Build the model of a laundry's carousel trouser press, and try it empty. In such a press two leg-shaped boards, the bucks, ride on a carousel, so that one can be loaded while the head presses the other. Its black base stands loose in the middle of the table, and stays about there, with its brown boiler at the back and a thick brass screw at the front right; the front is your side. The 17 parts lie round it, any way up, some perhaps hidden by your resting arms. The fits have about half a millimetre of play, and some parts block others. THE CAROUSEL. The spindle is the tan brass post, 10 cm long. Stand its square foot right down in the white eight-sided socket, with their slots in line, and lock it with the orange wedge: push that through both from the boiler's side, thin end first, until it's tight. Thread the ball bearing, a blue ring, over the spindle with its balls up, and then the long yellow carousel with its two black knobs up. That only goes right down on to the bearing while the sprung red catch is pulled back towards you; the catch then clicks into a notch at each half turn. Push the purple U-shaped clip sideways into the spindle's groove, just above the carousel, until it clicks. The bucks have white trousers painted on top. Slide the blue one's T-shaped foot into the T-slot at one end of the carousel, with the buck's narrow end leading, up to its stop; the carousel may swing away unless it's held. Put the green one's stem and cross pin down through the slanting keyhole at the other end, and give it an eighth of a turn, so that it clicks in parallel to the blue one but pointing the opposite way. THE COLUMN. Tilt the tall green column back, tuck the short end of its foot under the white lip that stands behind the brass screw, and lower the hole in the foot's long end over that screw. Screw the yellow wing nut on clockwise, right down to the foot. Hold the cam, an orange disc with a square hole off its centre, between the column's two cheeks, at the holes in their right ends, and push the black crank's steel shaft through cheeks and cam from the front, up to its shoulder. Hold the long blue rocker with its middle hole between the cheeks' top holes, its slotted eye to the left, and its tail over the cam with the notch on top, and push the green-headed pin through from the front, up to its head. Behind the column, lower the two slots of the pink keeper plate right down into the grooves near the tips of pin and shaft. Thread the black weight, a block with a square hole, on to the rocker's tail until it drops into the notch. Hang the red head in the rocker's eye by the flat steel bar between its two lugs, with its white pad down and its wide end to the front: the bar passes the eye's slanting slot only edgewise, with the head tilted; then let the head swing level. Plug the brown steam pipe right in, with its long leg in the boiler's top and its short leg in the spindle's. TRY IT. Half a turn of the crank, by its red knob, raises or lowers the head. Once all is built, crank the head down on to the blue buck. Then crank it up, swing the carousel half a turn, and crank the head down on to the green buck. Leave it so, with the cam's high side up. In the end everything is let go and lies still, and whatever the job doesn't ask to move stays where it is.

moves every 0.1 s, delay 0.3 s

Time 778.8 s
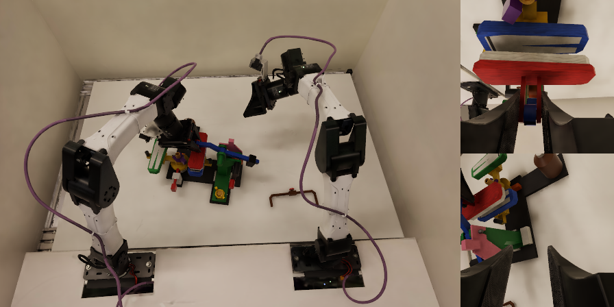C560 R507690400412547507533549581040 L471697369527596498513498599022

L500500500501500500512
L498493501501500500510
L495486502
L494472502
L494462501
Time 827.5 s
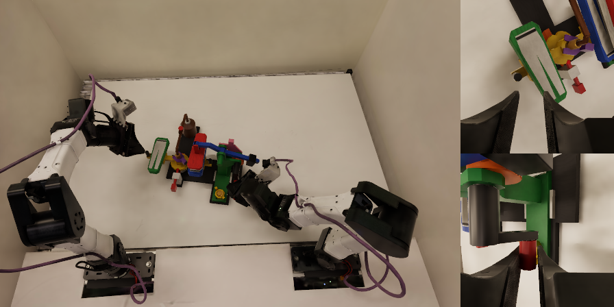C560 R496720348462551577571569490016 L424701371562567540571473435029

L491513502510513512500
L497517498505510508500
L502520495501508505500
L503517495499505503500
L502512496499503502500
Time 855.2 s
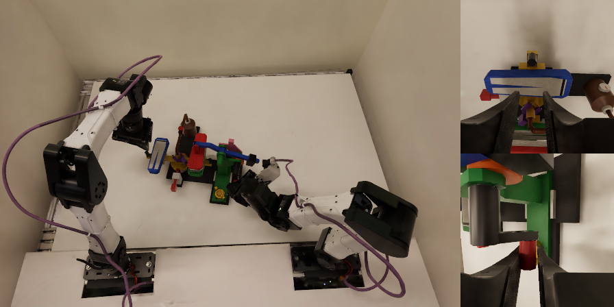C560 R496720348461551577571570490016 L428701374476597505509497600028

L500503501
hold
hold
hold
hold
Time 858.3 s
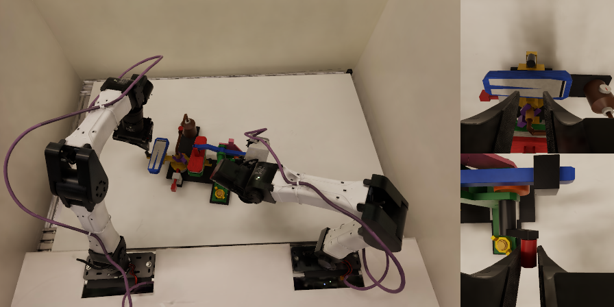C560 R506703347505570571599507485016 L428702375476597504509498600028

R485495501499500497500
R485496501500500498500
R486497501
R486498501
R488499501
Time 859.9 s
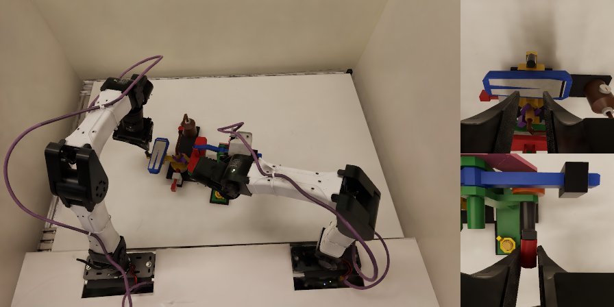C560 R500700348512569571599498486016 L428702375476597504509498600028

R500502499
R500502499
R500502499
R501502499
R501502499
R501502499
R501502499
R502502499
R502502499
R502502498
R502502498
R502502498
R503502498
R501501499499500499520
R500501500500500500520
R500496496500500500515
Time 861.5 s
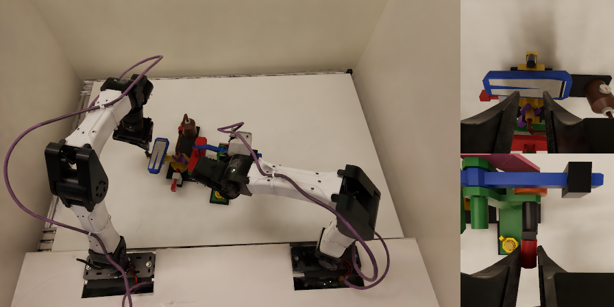C560 R499700348511569571599499486016 L428702375476597504509498600028

R502489492
R502480484
R502472477
R502467477
R505468481
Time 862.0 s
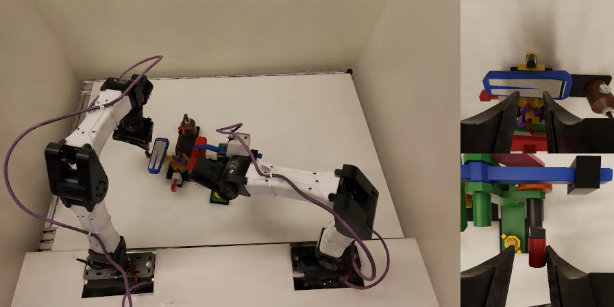C560 R498701346510571570599499487036 L428702375476597504509498600028

R510475487502502497500
R512479491502502497500
R512483496503502497500
R510485498503502497500
R509485500504502498500
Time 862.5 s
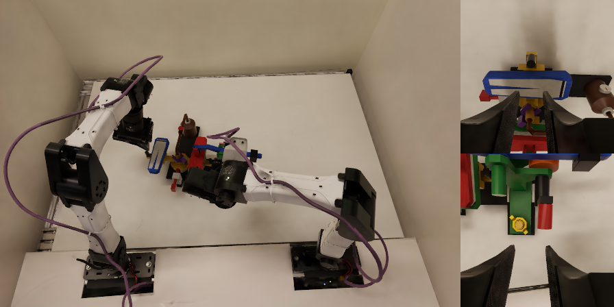C560 R495694339508572569599501488036 L428702375476597504509498600028

R508485502504501498500
R507486502504501498500
R507486503504501498500
R506487503504501498500
R505491503503500499500
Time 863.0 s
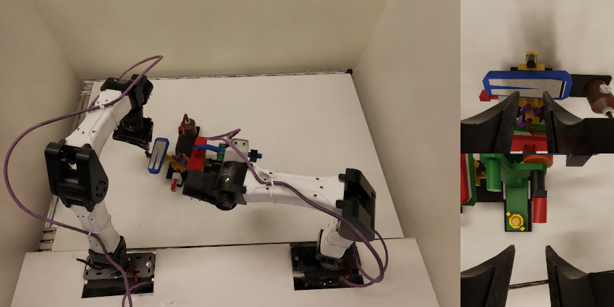C560 R496694338509572569599500487036 L428702375476597504509498600028

R504494502
R503497501
R502497501
R501498500
R501498500
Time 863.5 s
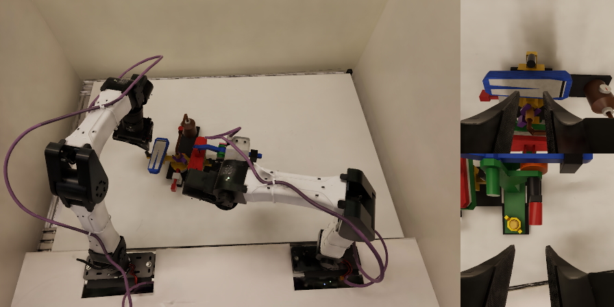C560 R498691339511570571599499486036 L428702375476597504509498600028

hold
hold
hold
R500503500
R501503500
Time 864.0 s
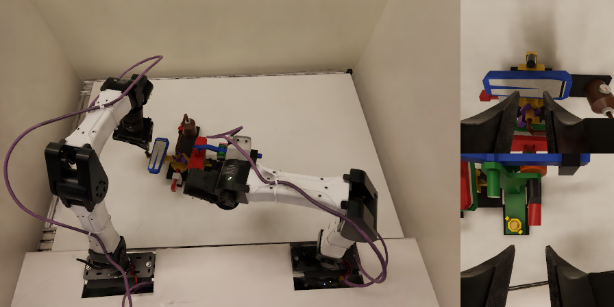C560 R498690339510569571599500486036 L428702375476597504509498600028

R501503499
R501503499
R500503499
R501503500
R501503500
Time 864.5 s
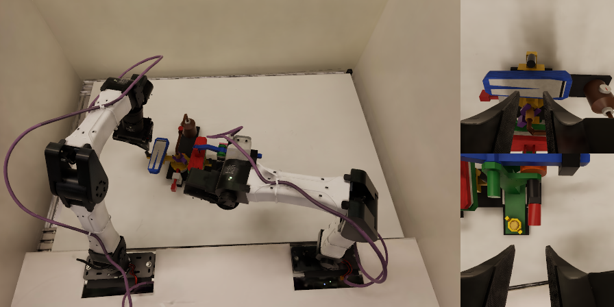C560 R498690339510569571599500486036 L428702375476597504509498600028

R500502499
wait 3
R503493503499500498500 L491496495499501500500
R507486506498499495500 L482492491498503500500
R501474511497496497500 L472487484496506500500
R493464515496493501500 L462481479496507500500
R488465515496492502500 L462481476495508500500
R499477518494493502500 L463481476496507500500
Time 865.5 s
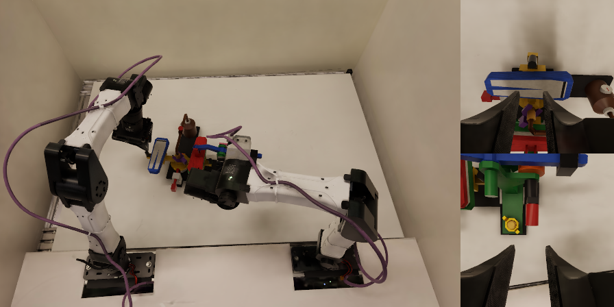C560 R499688339511569571599497488036 L426701374476597504511499599028

R510488521493495502500 L463483476496505499500
R520494525492497503500 L460484478496503499500
R513492518495497505500 L471489482497503499500
R517494515496496506500 L475489485498502499500
R520498515497495506500 L477487488
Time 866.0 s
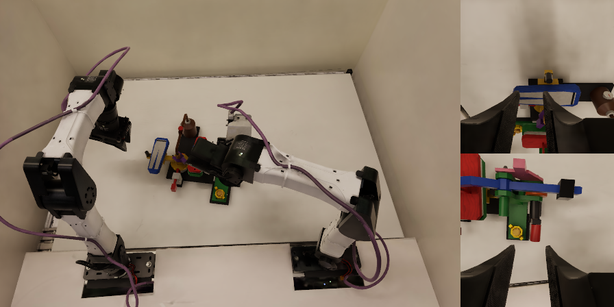C560 R501680349507573568600499491036 L410693368476597503514500599028

R528502520496496506500 L471484489501500498500
R520499517498497506500 L476485492
R518496516500496507500 L481486494502500499500
R519498514501496507500 L487487495502501498500
R528500517501497507500 L484488496503500498500
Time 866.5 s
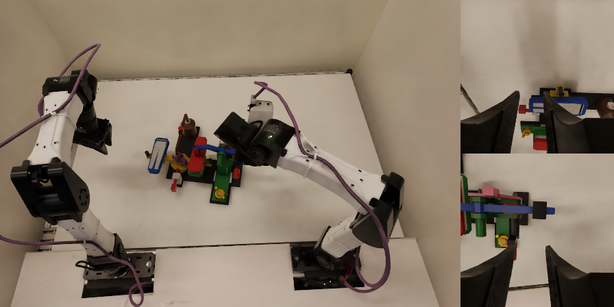C560 R514679356505576565599503489036 L399689364475597501511502599028

R524497517501498507500 L485489496503499498500
R523496514503498507500 L488491497503499499500
R521497512503497506500 L493491499503500499500
R525501511503499505500 L494492500503500499500
R518497511504498505500 L494493500503500498500
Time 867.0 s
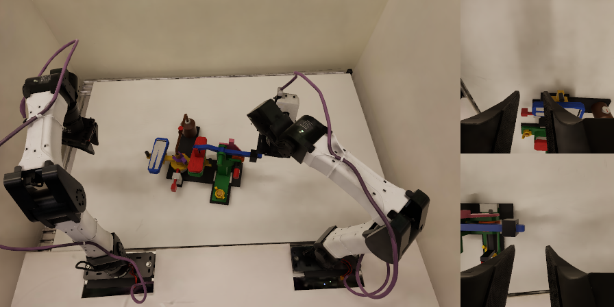C560 R526678361503576565599507488036 L393686362475597502509501600028

R512497509504498505500 L496494500503500498500
R508498508504498504500 L498495500
R509499507503499504500 L500496500
R508498506503499504500 L500496501
R505497506503499504500 L500496501
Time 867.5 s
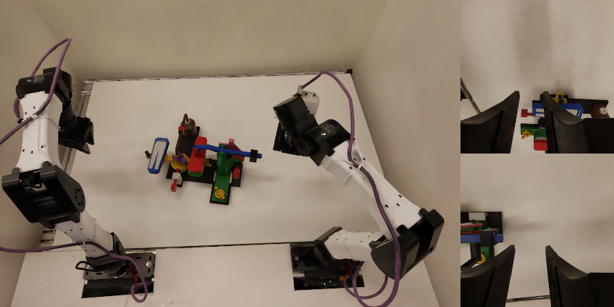C560 R537679363503575567598509485036 L391685362475597502509500600028

R501497506503498504500 L500496501
R500498506503499503500 L500497501
R501499506503499503500
R502499505503500503500
R504498505503500504500
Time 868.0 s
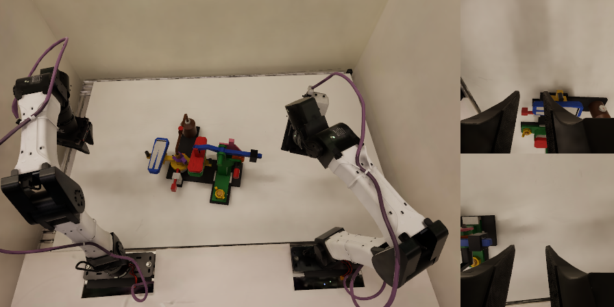C560 R542680363504574567598510483036 L391683361476597504509498600028

R501497505503500504500
R498496506502499504500
R494497506502498503500
R494497506502498503500
R494497506502499503500
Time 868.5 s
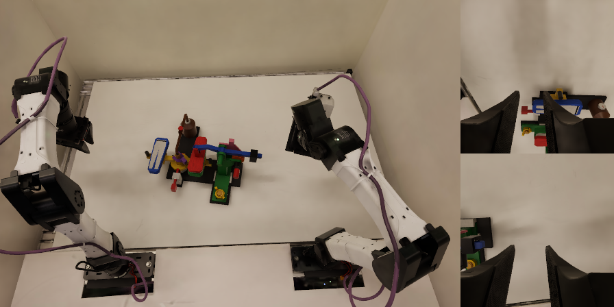C560 R545680363506573568598510481036 L391683361477597504510498600028

R494497506502499503500
R494497506502499503500
R496498505501499503500
R497499504
R499500502
hold
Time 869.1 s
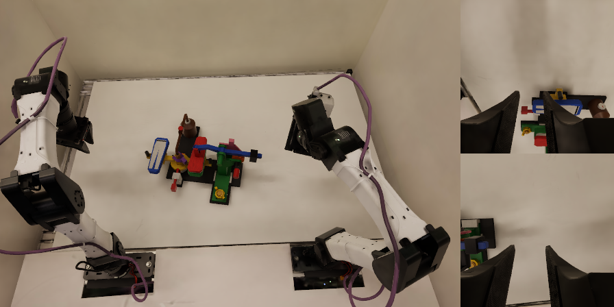C560 R544680364503572569598512483036 L391683361477597504510498600028

hold
hold
hold
hold
hold
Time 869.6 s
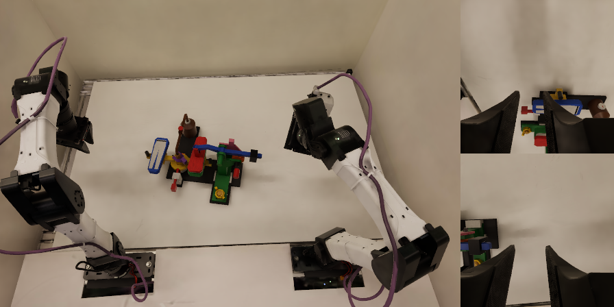C560 R543680364502573569598514483036 L391683361477597504510498600028

hold
hold
hold
hold
hold
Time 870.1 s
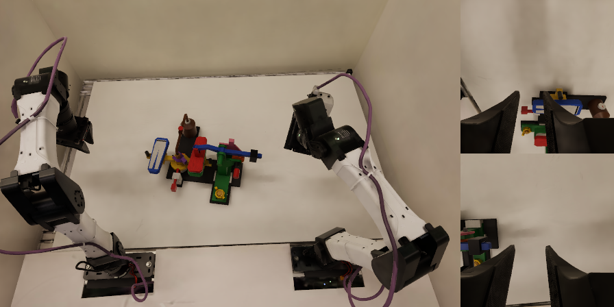C560 R543680364502573569598514483036 L391683361477597504510498600028

hold
hold
hold
hold
hold
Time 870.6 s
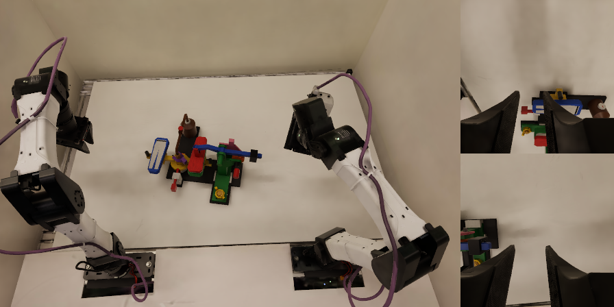C560 R543680364502573569598514483036 L391683361477597504510498600028

done
